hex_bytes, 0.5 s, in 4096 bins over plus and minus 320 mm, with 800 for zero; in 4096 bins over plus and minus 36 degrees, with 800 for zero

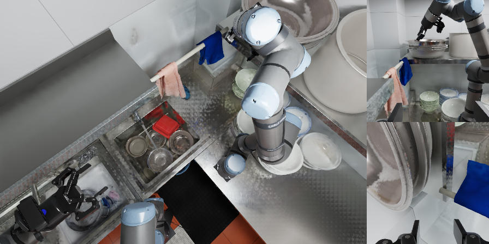R 204 501 565, 11 65 75, -65 62 -44, 46. L -255 567 36, 73 10 68, 68 1 -73, 88. Camera 1311, 0 94 34, 100 0 0

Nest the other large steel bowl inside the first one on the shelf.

8027FF802800800800797800800800800800800000
